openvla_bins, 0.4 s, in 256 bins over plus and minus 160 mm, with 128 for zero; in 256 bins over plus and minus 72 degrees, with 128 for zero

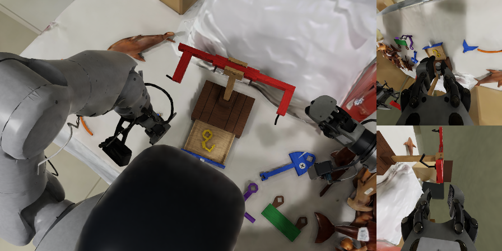R 270 -39 945, -79 -59 16, -3 -23 -97, 42. L -75 16 1051, 27 43 86, -69 -53 48, 12. Camera 1221, 0 -23 -97

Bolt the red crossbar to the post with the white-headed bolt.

94 108 131 130 126 128 90 200 110 69 120 130 104 0
